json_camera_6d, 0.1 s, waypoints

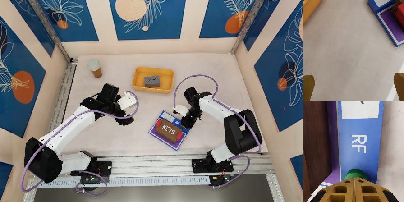R 182 130 977, -23 58 78, 56 -57 59, 0. L -123 50 908, 47 14 87, 48 79 -38, 91. Camera 961, -2 -51 -86
{"right": {"position": [0.182, 0.130, 0.977], "rotation": [-0.793, -0.578, 0.192, 0.562, -0.575, 0.594], "gripper": 0.000}, "left": {"position": [-0.123, 0.050, 0.908], "rotation": [0.741, -0.597, -0.308, 0.478, 0.791, -0.383], "gripper": 0.091}}

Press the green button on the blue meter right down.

{"right": {"position": [0.192, 0.113, 0.933], "rotation": [-0.799, -0.565, 0.204, 0.559, -0.574, 0.599], "gripper": 0.008}, "left": {"position": [-0.124, 0.051, 0.908], "rotation": [0.742, -0.595, -0.310, 0.476, 0.792, -0.382], "gripper": 0.091}}
